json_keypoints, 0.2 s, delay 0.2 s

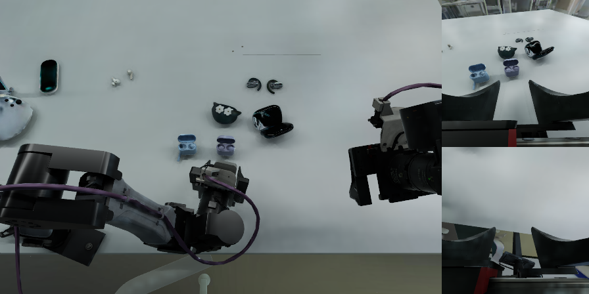R 287 -207 142, 36 20 -91, 50 -87 0, 86. L 264 95 52, 99 13 -8, 13 -99 -3, 68. Camera 4 2 706, 42 16 -89, 35 -94 -1
{"right": {"points": [244.2, -231.1, 251.0, 260.7, -160.7, 141.5, 313.6, -252.6, 141.7]}, "left": {"points": [145.0, 78.9, 60.8, 269.4, 51.2, 50.1, 257.9, 138.4, 53.0]}}

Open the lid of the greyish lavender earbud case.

{"done": true}
